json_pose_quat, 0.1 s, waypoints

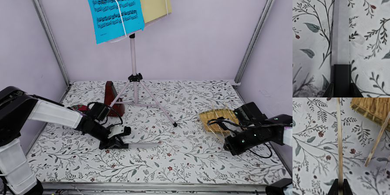R 202 -304 75, 32 20 -93, 42 -91 -5, 4. L 250 142 17, 2 -62 -78, -100 -3 -1, 24. Camera -177 8 663, 76 2 -65, 2 -100 -2
{"right": {"position": [0.202, -0.304, 0.075], "rotation": [0.064, -0.959, -0.208, -0.180], "gripper": 0.004}, "left": {"position": [0.250, 0.142, 0.017], "rotation": [0.226, 0.677, -0.659, 0.238], "gripper": 0.024}}

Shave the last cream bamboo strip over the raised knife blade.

{"right": {"position": [0.227, -0.306, 0.077], "rotation": [0.038, -0.970, -0.136, -0.198], "gripper": 0.000}, "left": {"position": [0.244, 0.136, 0.020], "rotation": [0.245, 0.654, -0.673, 0.242], "gripper": 0.038}}
